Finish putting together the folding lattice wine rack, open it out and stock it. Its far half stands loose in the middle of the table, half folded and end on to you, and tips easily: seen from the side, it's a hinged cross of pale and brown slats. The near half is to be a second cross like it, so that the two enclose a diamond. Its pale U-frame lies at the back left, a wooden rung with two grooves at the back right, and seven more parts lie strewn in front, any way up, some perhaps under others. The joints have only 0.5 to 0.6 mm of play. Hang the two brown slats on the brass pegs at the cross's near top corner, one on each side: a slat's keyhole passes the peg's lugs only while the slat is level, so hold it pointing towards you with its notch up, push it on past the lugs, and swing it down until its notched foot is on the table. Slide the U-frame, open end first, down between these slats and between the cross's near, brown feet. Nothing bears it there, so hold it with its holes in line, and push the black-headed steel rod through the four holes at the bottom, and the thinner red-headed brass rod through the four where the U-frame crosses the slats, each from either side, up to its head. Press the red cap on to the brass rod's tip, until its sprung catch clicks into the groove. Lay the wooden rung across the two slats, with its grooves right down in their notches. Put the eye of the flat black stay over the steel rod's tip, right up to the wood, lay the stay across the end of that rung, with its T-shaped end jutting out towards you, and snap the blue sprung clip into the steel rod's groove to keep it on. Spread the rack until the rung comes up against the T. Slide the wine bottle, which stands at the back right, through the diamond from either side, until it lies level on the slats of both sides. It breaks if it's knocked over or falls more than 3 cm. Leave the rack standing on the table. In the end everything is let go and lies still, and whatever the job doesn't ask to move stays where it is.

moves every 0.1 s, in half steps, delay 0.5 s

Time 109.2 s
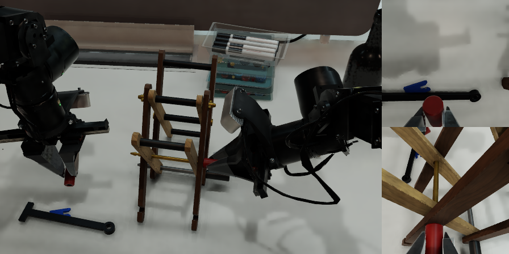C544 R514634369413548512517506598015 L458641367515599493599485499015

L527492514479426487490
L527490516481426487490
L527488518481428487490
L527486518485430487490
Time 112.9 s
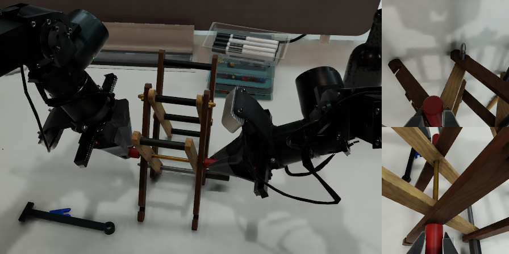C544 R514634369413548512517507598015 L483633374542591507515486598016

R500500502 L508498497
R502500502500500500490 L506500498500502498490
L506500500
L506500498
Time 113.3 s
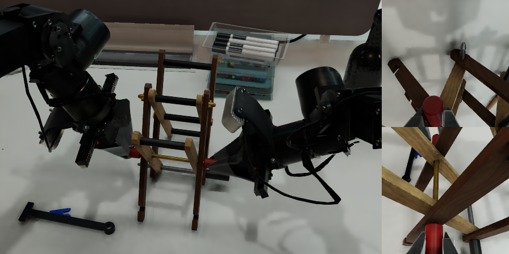C544 R514634369413548512517507598015 L483633374541591507515485598016

L508500497
L508500499
L506500498
L506500498
L506500498
L504500498
L504500498
L504500498
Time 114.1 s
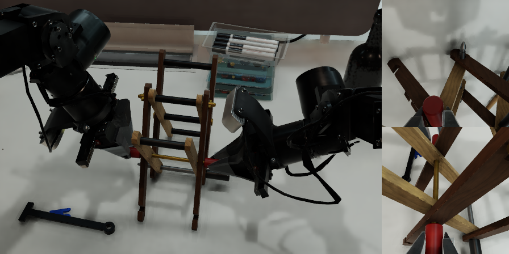C544 R514634369413548512518507598015 L483633374541591507515485598016

L504500498
L504500498
hold
L504500498
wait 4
R498498498 L504498498500500498490
R494496498502498502490 L510496497500502496490
R492496499 L516494495500502494490
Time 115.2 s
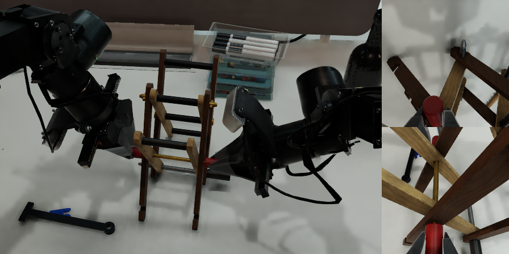C544 R514634369413548512517507598015 L484633374542590507515485598016

R490492497502496504490 L522492494499504492490
R492494497 L520494495499504492490
R492494497 L518494495499504492490
R492494497 L518492495499504492490
R492494497 L518492495499504492490
R494496496500498502490 L512496495500502494490
R498498498 L508498497500500498490
R500500498500500500490 L504498500
R502500500 L496500500500500502490
R504502500500502498490 L492502503500498504490
R504504500 L488502503
R504504500 L488502503
R504502500 L490502503
R506502500 L490502503
R504504500 L490502503
R506504500 L490502503
R504504500 L490502503
R504502500 L490502503
R504502500 L490502503
R504504500 L490502503
R504502502 L492502503
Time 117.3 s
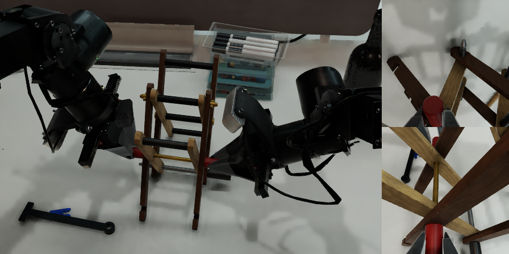C544 R514634370413548512517506598015 L485633374543590507515485598015

R504502502 L492502503
R504502502 L492502503
R504502502 L494502502
R504502502 L494502502
R502504502 L496502502
R502502500
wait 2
R500502500498500498517 L498500500502500504518
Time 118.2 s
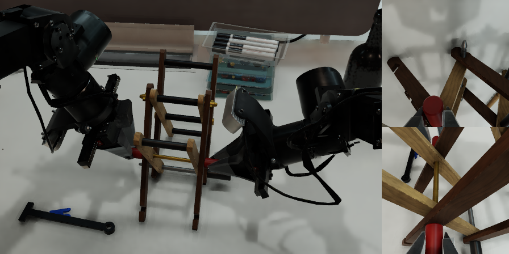C544 R514634369413548512517506598015 L484633374542590507515486598015

R500502500498500500517 L498500500500500502518
R500500500500500500513 L498500500500500502514
R494498496
R492498495 L504498502
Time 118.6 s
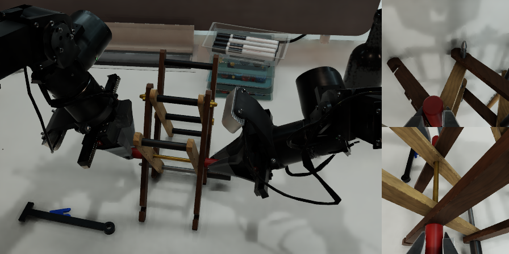C544 R514634369413548512517506598015 L484633374542590507515486598015

R494498496
R496496498
R510486495 L490476495
R524478494 L477450492
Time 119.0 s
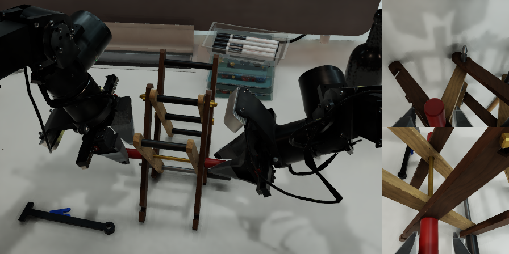C544 R516635370415550514519506598031 L483633374540591507515486598032

R536472494 L448480474504498526500
R536468494 L421520457508496554500
R522478494 L408556448507496572500
R506490496 L410564448507496576500
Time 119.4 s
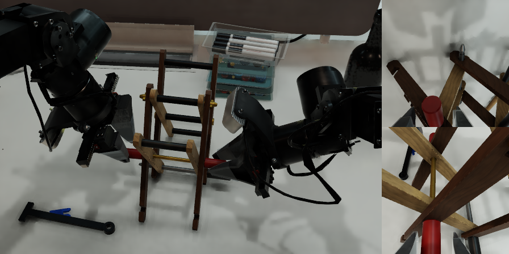C544 R515635370414550513518506598031 L483632374540591508515485598032

R500494496 L415558456511494569500
R500494498 L419548465513494565500
R498494498 L451524485511496539500
R498494498 L476506500507498518500
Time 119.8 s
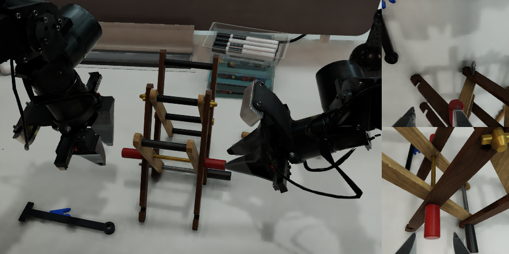C544 R521631369414549513519507598031 L473632368521597510516487598032

R500496498 L490496507506498504500
L490496505
L492498503
L492498503
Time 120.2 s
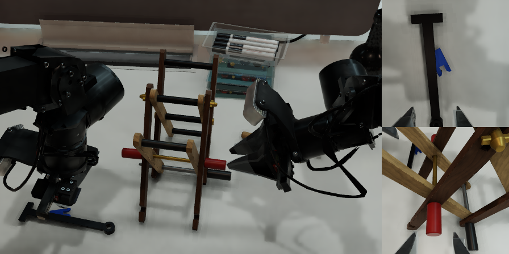C544 R521631369414549513519507598031 L460644358481597512521492598032

L494498502
L496498502
hold
hold
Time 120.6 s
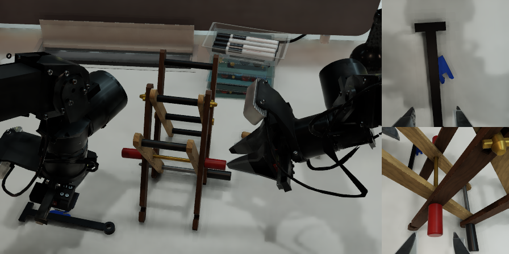C544 R521630368414549513518507598031 L459644358478596514521490597032

hold
hold
L498528500
L498556500
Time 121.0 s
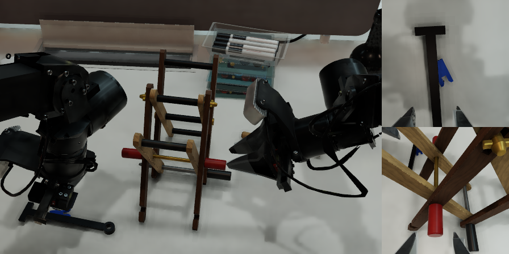C544 R521630368414549513518507598031 L458644359477596515520490597032

L500560500
L502554504
L502542504
L502534502
L502522502
L502512500
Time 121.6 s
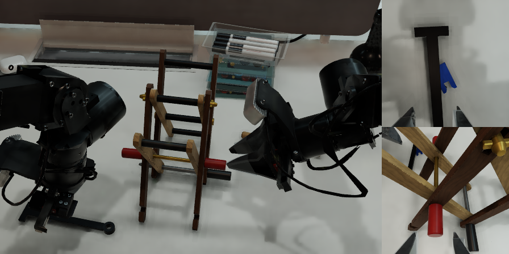C544 R521630368414549513518507598031 L457649358476596515520489597032

L500508500
L500506498
L500506498498500502468
L500506498498500502468
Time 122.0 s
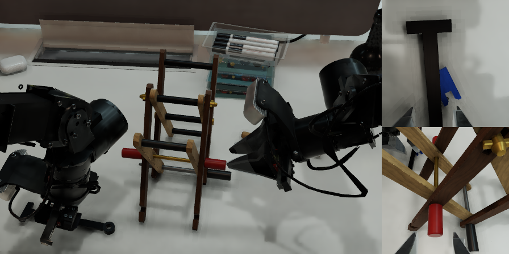C544 R521630368414549513518507598031 L458656359477596516520489597032

L500506498498500502482
L500504500
hold
hold
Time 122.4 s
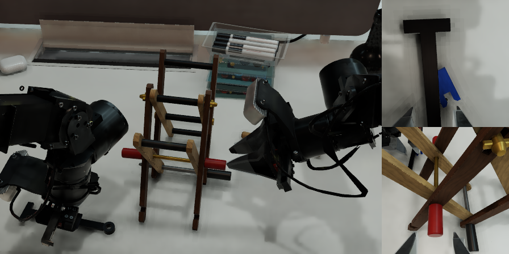C544 R521630368414549513518507598031 L458656359477596516520488597032

L500486500
L500468498
L500444498
L500426496
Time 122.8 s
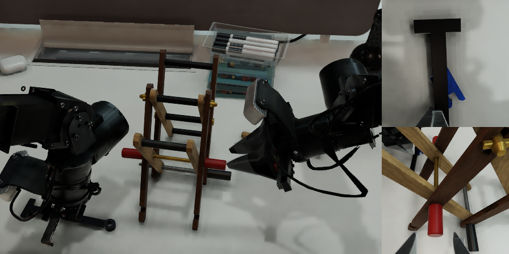C544 R521630368414549513518507598031 L457657359476596516520489597000

L498444498
L498472496
L498490494
L498492496
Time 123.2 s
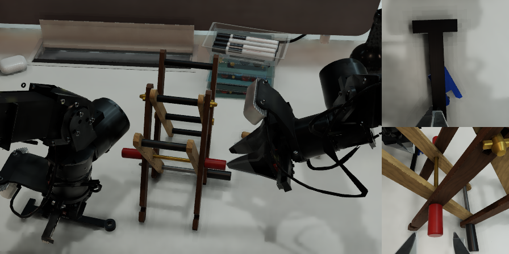C544 R521630368414549513518507598031 L458654359476596515520490597000

L500492498
L500492498
L500492498
L500494500
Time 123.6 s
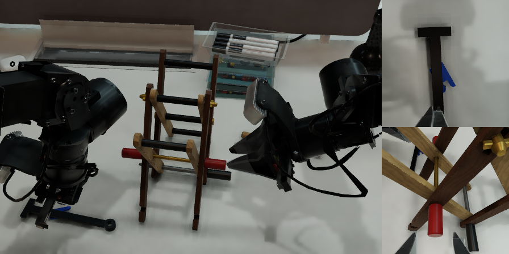C544 R521630368414549513518507598031 L457647359476596515520489597000

hold
hold
hold
L502516506500502498530
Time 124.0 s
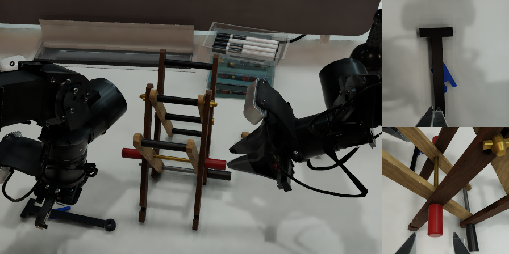C544 R521630368414549513518507598031 L457647359476596515520490597000

L505534510500504498530
L507540508498504498521
L504540504
L502534500
L502532500
L504532500
